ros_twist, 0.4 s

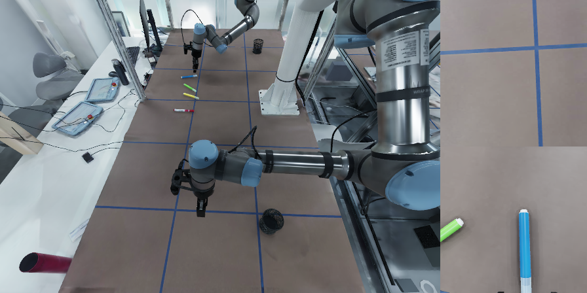R 630 -305 66, 22 5 -97, 22 -97 0, 49. L 454 822 220, 7 9 -99, -3 -100 -9, 78. Camera 380 1054 923, 2 -58 -82, -100 -3 0

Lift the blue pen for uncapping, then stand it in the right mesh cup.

right_twist: {linear: {x: 0.039, y: 0.009, z: -0.037}, angular: {x: 0.10, y: -0.40, z: 0.03}}
right_gripper: {position: 0.036}
left_twist: {linear: {x: 0.001, y: -0.053, z: 0.001}, angular: {x: -0.04, y: -0.04, z: -0.08}}
left_gripper: {position: 0.034}
